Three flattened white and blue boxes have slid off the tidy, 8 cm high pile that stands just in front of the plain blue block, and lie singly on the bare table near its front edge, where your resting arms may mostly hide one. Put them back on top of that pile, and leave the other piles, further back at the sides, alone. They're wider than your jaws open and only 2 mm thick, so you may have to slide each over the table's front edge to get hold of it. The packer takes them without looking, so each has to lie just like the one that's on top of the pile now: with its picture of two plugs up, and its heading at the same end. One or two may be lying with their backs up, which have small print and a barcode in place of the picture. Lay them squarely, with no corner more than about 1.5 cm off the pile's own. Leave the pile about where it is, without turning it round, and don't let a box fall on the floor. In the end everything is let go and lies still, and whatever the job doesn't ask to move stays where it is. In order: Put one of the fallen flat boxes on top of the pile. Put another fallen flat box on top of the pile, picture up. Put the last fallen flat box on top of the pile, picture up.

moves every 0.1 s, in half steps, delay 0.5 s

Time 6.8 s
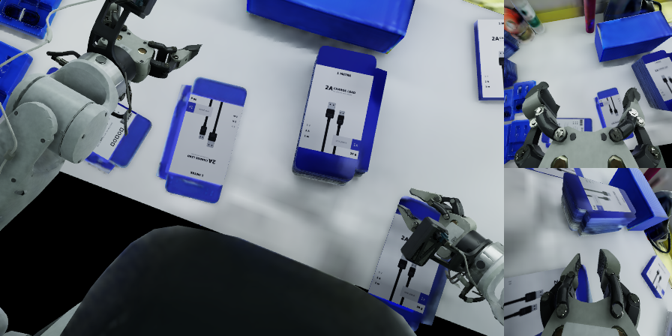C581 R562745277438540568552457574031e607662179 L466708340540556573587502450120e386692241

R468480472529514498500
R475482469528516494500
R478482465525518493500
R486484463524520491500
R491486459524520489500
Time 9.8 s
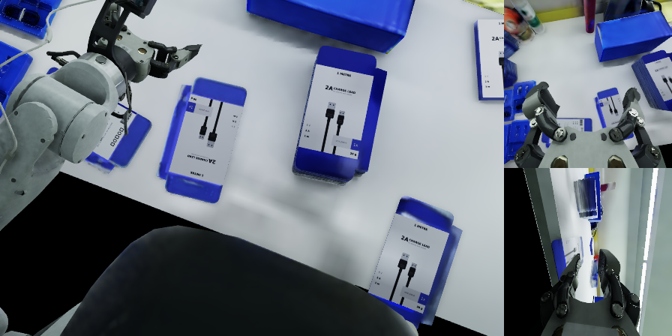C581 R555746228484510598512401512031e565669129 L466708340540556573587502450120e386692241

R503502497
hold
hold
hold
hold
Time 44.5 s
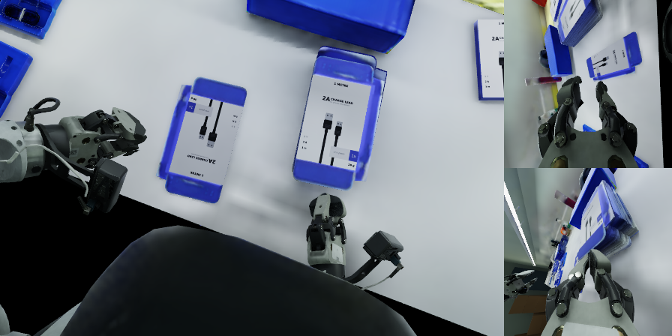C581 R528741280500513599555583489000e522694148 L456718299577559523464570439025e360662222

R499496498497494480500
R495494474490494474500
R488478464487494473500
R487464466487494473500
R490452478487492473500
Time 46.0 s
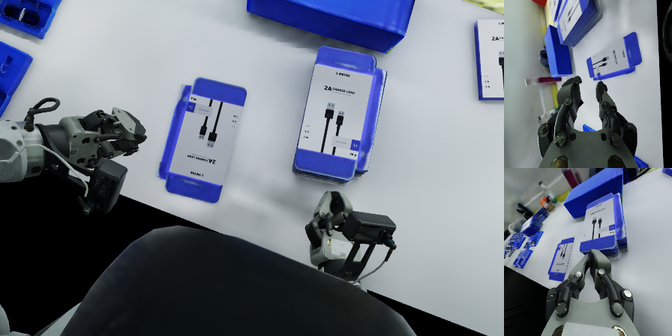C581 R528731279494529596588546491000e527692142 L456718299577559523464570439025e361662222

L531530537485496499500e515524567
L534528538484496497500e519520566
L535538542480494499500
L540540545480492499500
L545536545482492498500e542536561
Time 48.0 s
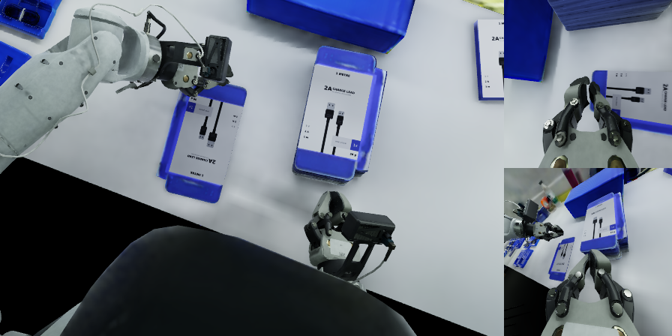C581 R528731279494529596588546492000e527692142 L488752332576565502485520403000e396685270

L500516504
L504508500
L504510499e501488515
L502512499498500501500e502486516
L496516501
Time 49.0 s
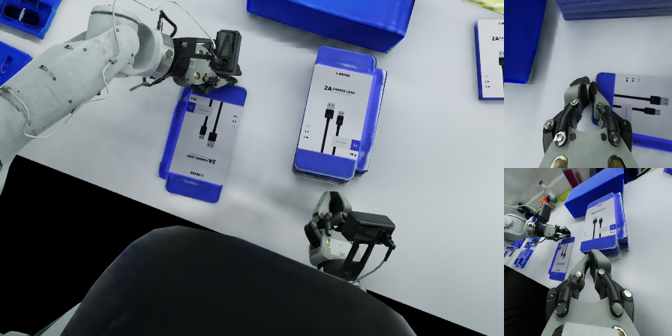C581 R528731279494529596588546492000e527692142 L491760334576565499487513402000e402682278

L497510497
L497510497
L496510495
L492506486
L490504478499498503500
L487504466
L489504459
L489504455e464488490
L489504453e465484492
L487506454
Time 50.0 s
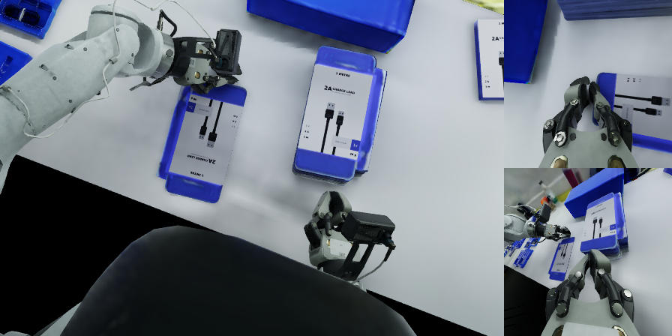C581 R528731279494529596588546492000e527692142 L492760334576565499488513402000e402682278

L489504453
L489504453
L489504453
L489504453
L489504453
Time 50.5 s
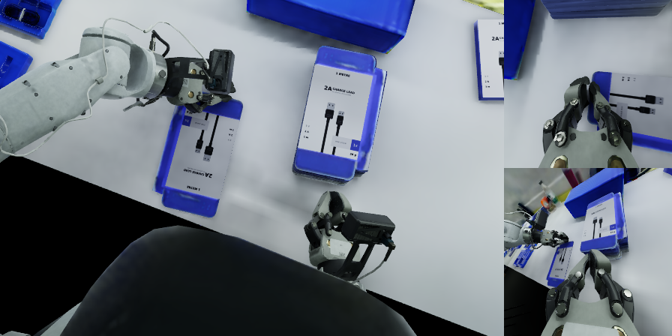C581 R528731279494529596588546492000e527692142 L489760325576565500489513401000e393680274

L489504453
L489504455
L493504471
L493504477
L493504477
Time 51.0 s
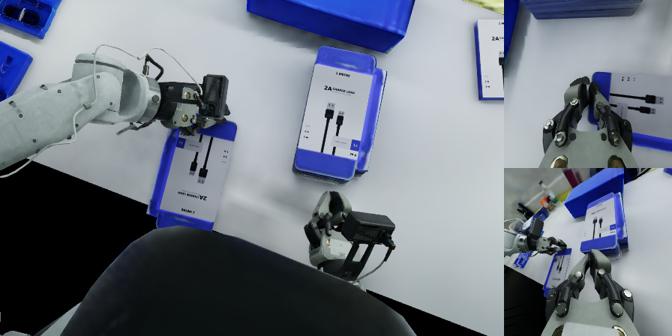C581 R528731279494529596588546492000e527692142 L486760315576565500489513401000e386679269

L495482482
L498460490
L502466499
L502488499
hold
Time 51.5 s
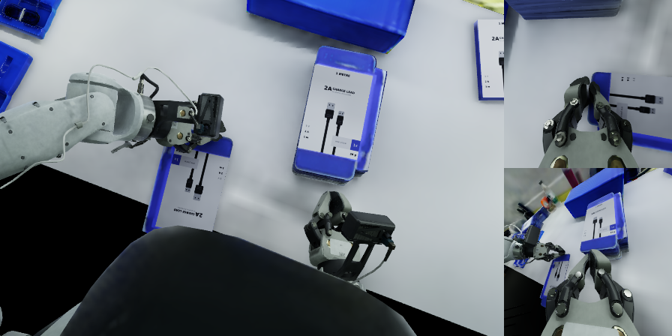C581 R528731279494529596588546492000e527692142 L484760307576565500489513401000e382677266

hold
L497494497507504495500
L494490496514506491500
L487492488522508485532
L481494479527508481532
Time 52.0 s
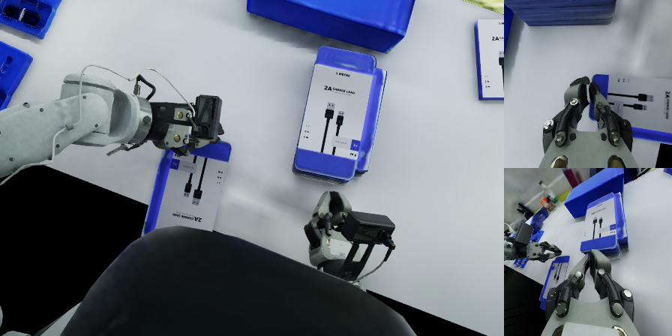C581 R528731279494529596588546492000e527692142 L484755306575566499488512401000e379675266

L472500472527508481524
L472502470529506480506
L472504470531504480500
L471504468530504482500
L461506466531502486500
L455506461532502490500
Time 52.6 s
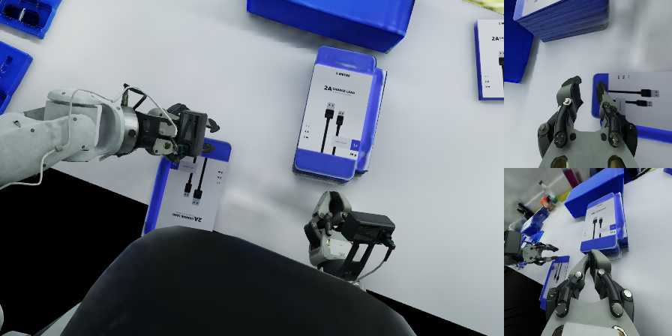C581 R528731279494529596588546492000e527692142 L482752304583555506486532406028e374672262

L447512452528502496500
L444512449525500499500
L447510450521500499500
L457508454517500500500
L463508465513500501500
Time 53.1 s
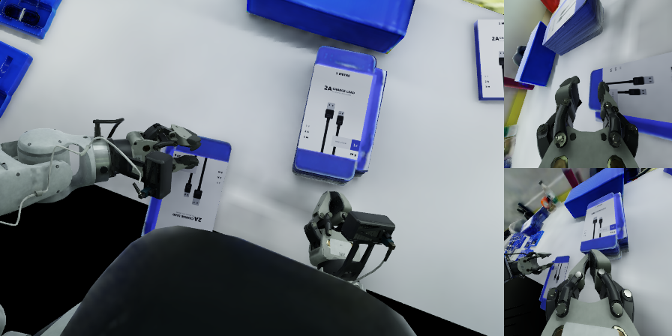C581 R528731279494529596588546492000e527692142 L475750298592536517490561422031e369669256

L470508473510500503500
L477506479507500502500
L480504482507498502500
L484506485507500502500
L486504486
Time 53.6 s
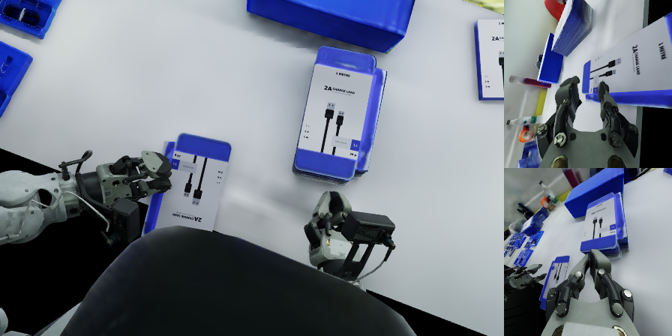C581 R528731279494529596588546492000e527692142 L463751288592530524492577437031e365665251

L488504490504500500500
L487504488
L487504488504500500500
L490504491
L493504494
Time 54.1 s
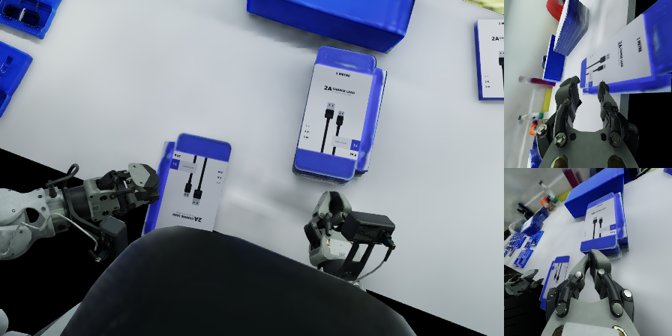C581 R528731279494529596588546492000e527692142 L458752284592529527492581442031e363664250

L497502497
hold
hold
hold
hold
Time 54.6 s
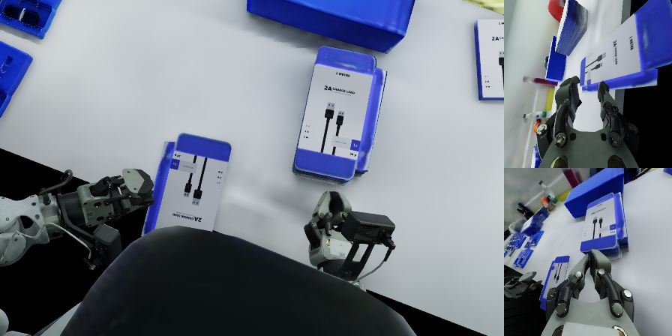C581 R528731279494529596588546492000e527692142 L456752282592528528492583445031e363663249

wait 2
L478504481511498502500
L455506461522498502500
L443512445521498505500
L446518454527496505500
L452524458534494504500
L471532475534492504500e514550401
L484538491534490504500
L491534505533488502500
L496530506529488502500
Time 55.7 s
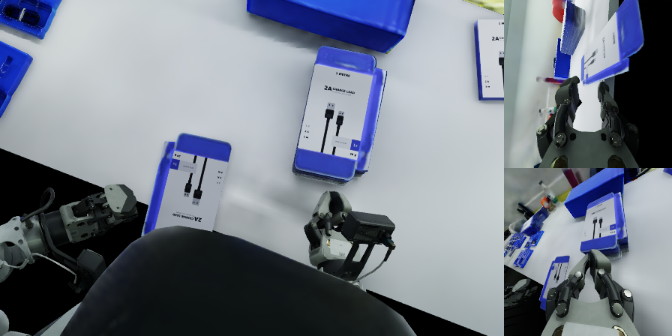C581 R528731279494529596588546492000e527692142 L449752276591525533491590457031e362662246

L507520508520488501500
L516512509513488499500
L530502501507494495500
L536500499502496495500
L533500496503498497500
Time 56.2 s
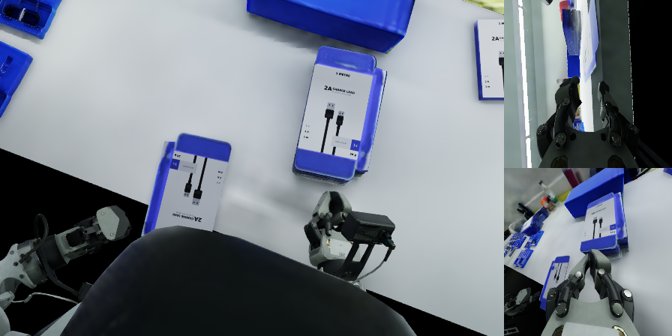C581 R528731279494529596588546492000e527692142 L445760269590514541490599489031e370676219

L528498500
L516498503501498497468
L506496504501500497468
L501498504501500497481
hold
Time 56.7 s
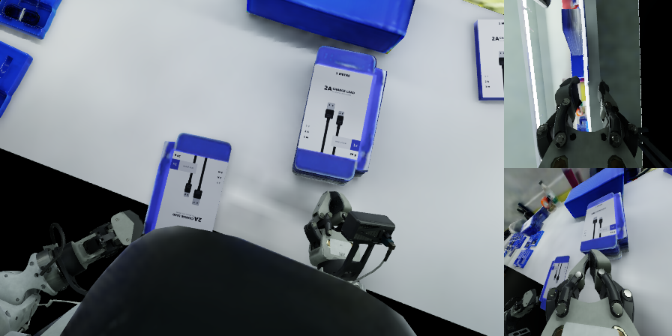C581 R528731279494529596588546492000e527692142 L451762268588509546492600496031e384685203

hold
hold
L501488504501506504498
L503474507502514506498
R501494502501494502500 L505458509505524507498
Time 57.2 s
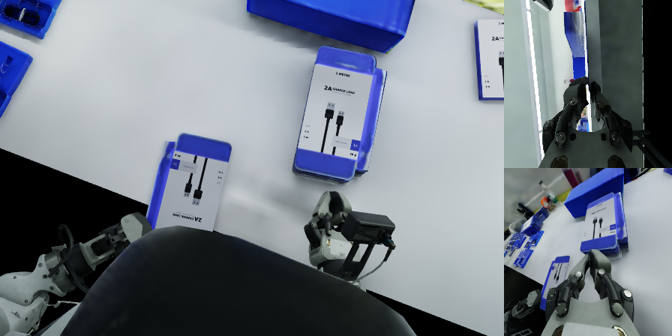C581 R528731279494529596588546492000e527692142 L454761268588507546494600498002e388686201

R501488502502486506500 L511446511507530508498
R508480505504478509532 L516438515510532509499
R510478505504472509532 L521434516512536508499
R514474508504468509525 L523434517512536508499
R512472508502466512507 L523434521512536508499
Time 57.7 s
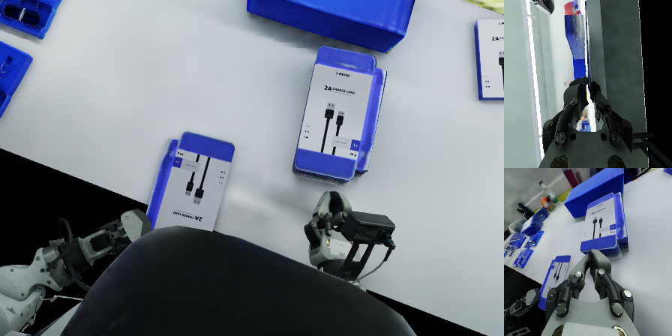C581 R527731279493529596588547493000e529692142 L454759269591509541491600499002e385685202

R514472510502468510500 L526434522513536506499
R514474508502468510500 L528436524515536505499e478492562
R514474508500466511500 L528438524514536503499
R514476508498466511500 L529438525514536503499
R514474510498466511500 L529440525514538503499
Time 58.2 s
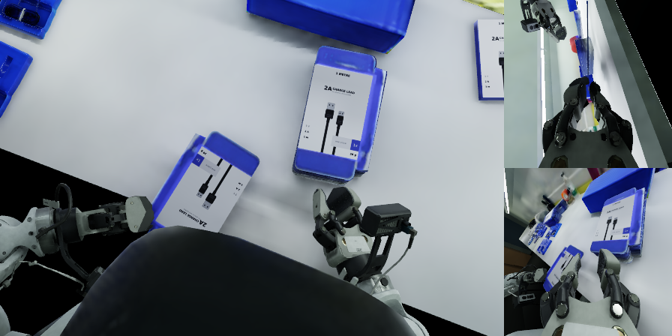C581 R526726279467524591581556515032e540695145 L458745272598516514483598509002e373678212

R512476508495466510500 L531440527514538503499
R510476509495466508500 L532442528516536503499
R508474510495466510500 L532442528515536501499
R510474509493466511500 L532444528515536501499e521502588
R510476509493464509500 L532446533515536501499e527498593
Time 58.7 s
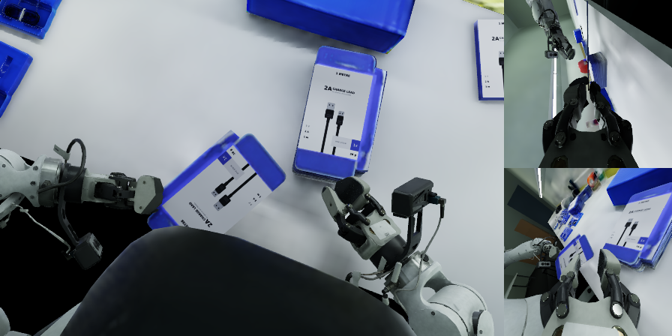C581 R528719280437519576565566537032e559698155 L465731277597521485483596524002e368676228

R508476510492464507500 L534450532515536501499
R505478509492466507500 L534452534515536499499
R503486507495480504500 L526468522509522496499e528490562
R495492508495482504500 L524472523507518497499e523480560
R484494504491476505500e533478554 L518480519507522502499
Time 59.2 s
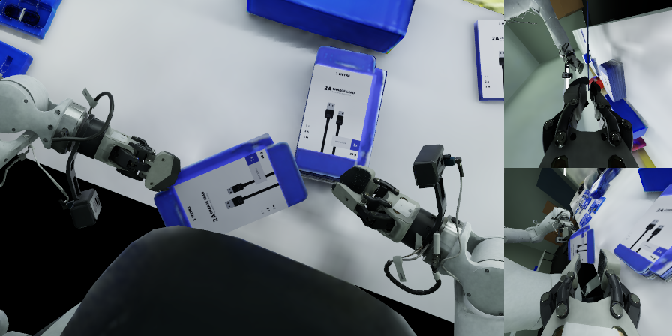C581 R529712280415514551542575550032e575698170 L472718283587527458491592539002e371676248

R486492508493480505500e536472550 L523474521507518497499
R486500503494482502500 L520480514507514495499
R481502501494482502500 L514486510506512498499e516476541
R479500501494484502500e513484540 L512488510504510499499e509468541
R484498504494488502500e520478535 L505492509504510500499
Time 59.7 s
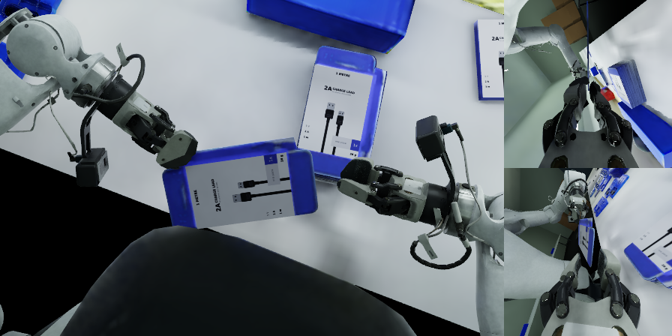C581 R528708280404510527524581554032e582696186 L478710289574531441501588548002e379675265

R493502503497492499500 L505494502502506499499
R492502501498494501500 L504496500
R489500500499492503500e513482523 Le494474517
R485500501496490501500e517478528 L501496497e493466520
R490504502496490500500
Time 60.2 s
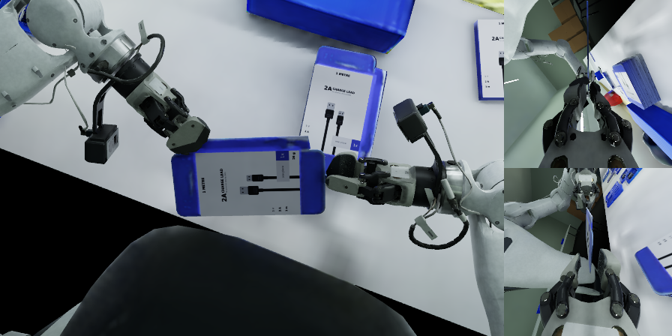C581 R524708281401508512513584552032e586692197 L482706292568533435507586551002e385673274

R494502500
Re504494505 L502496499
hold
hold
hold
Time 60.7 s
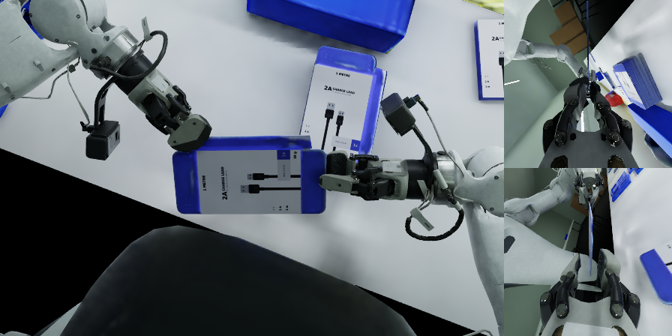C581 R521708280400507504508586551032e589688202 L482706293567533434508586551002e385669278

hold
hold
hold
hold
hold
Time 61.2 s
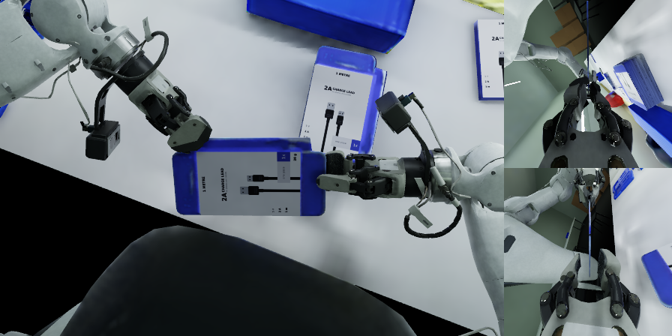C581 R521708280400507502507586550032e589687204 L482706292567533434508586551002e385669278

R500500500500500500468
R500500500500500500468
R500500500500500500480
hold
hold
hold
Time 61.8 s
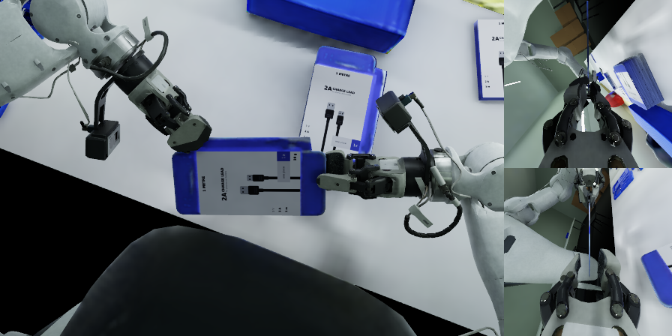C581 R521708280400507502507586550026e589687204 L482706292567533434508585551002e385668278

L500500500500500500525
L500500500500500500525
L500500500500500500518
hold
hold
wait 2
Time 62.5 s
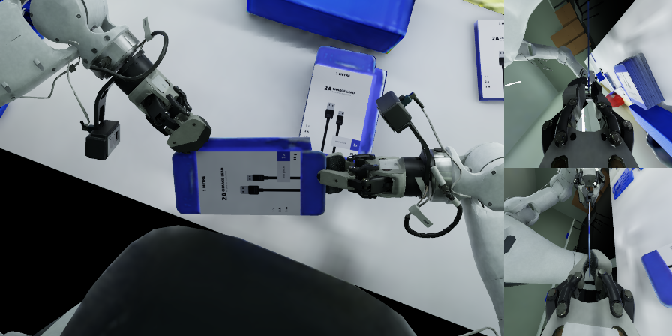C581 R521708280400507502507586550002e589687204 L482705292567533434509585551014e385668278

L501492513
L499486526
R500504500497508499499 L493480539500498500500
R502508499496516500499e524482474 L485476544500494500500e498462522
R504512494494520502499e526482462 L460482536502486499500e462448502
R503516492492522501499 L435496525503478503500
R502514493492518501499 L440502510499480503500
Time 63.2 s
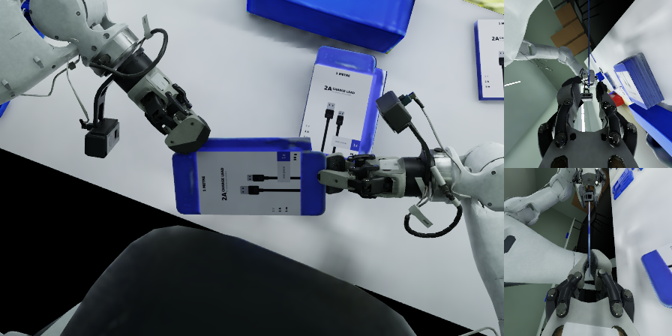C581 R521708280400507502507586550002e590687203 L482705294567533433509586551025e384667278

R503514492493522503499 L441502503498482501500
R505514496491532504499 L438502504500480500500
R505520492489534504499 L458504501501486502500
R505520490489534506499 L486502497
R503522490489534506499
